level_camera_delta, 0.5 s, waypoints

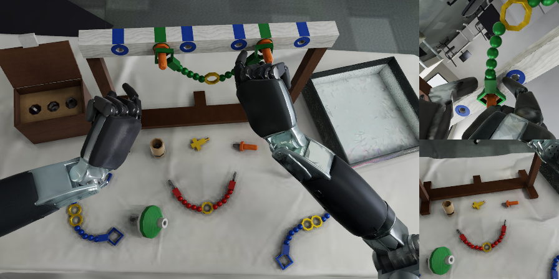R 104 448 346, -2 8 100, -77 -64 3, 32, tips 9 13 127, 9 75 144, -2 35 87, -18 32 83, -36 29 82. L -124 488 302, -5 7 100, 81 -58 8, 23, tips -8 12 126, -5 66 144, 4 34 85, 21 31 80, 37 31 78. Camera 757, 6 91 41, 100 -7 0

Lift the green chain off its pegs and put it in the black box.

R500500502500500500468t500507499i500492499 L589461497528518491506t500500500i500499500
